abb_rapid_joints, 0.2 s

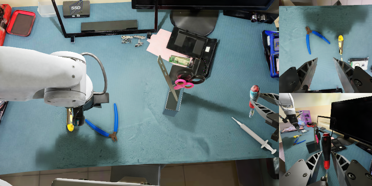R joints -3 27 -29 -111 59 -15 48, 284 -313 190, 57 71 -41, 78 -62 0, 23. L joints -17 -42 41 -131 14 -2 -63, 265 144 100, 4 3 -100, -10 100 2, 43. Camera 103 -21 807, 28 2 -96, 7 -100 0
T_ROB_R: MoveAbsJ [-3.1,27.4,-29.4,-110.9,58.7,-15.3,47.7], vmax, fine, tool0;
T_ROB_R: g_MoveTo 22.9;
T_ROB_L: MoveAbsJ [-17.3,-41.7,40.9,-130.9,13.6,-2.1,-62.7], vmax, fine, tool0;
T_ROB_L: g_MoveTo 42.8;

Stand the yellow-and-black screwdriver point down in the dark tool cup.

T_ROB_R: g_MoveTo 0.0;
T_ROB_L: MoveAbsJ [-16.5,-25.6,46.7,-133.2,21.0,-6.3,-62.5], vmax, fine, tool0;
T_ROB_L: g_MoveTo 43.9;
